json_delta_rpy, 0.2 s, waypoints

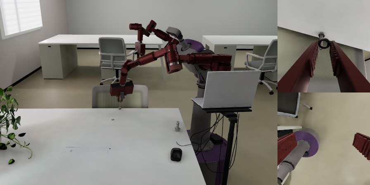R 289 -415 283, 2 3 -100, -5 -100 -3, 92. L 595 -18 94, 0 -45 -89, 100 1 0, 18. Camera 1087 1738 816, -32 -88 -34, -94 34 0

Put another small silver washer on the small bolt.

{"right": {"position": {"x": 0.0, "y": 0.1, "z": 0.0}, "rotation": {"roll": -0.1, "pitch": 0.0, "yaw": 0.0}}, "left": {"position": {"x": -9.5, "y": -15.6, "z": 0.5}, "rotation": {"roll": -3.1, "pitch": 0.1, "yaw": 0.2}, "grip": 0.05}}
